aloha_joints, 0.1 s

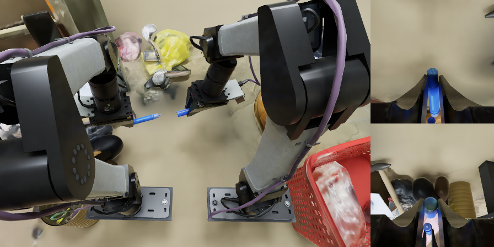R joints 15 100 59 -50 -14 88, 257 -1 220, -7 24 -97, -96 -29 0, 16. L joints 9 78 47 -60 -9 -98, 206 176 237, -5 16 -99, 96 29 0, 13. Camera -85 3 743, 49 2 -87, 1 -100 -1
[0.165, 1.370, 0.820, -1.040, -0.165, -1.709, 0.15, 0.263, 1.738, 1.037, -0.877, -0.251, 1.542, 0.19]

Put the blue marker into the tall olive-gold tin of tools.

[0.165, 1.373, 0.815, -1.027, -0.161, -1.701, 0.00, 0.263, 1.738, 1.037, -0.877, -0.251, 1.542, 0.00]
